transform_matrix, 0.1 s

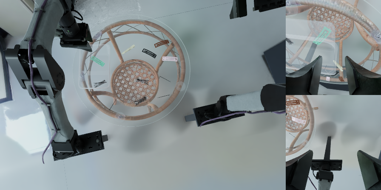R 273 -352 314, 45 0 -89, 3 -100 2, 87. L 399 173 81, -15 4 -99, 97 -19 -15, 44. Camera 9 27 784, 18 -4 -98, -23 -97 0
right matrix: 0.892 0.025 0.451 0.273 0.030 -1.000 -0.002 -0.352 0.451 0.015 -0.892 0.314; gripper: 0.087
left matrix: 0.194 0.969 -0.150 0.399 0.981 -0.191 0.035 0.173 0.005 -0.154 -0.988 0.081; gripper: 0.044

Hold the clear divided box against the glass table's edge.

left matrix: 0.218 0.972 -0.085 0.404 0.976 -0.217 0.019 0.171 -0.001 -0.087 -0.996 0.067
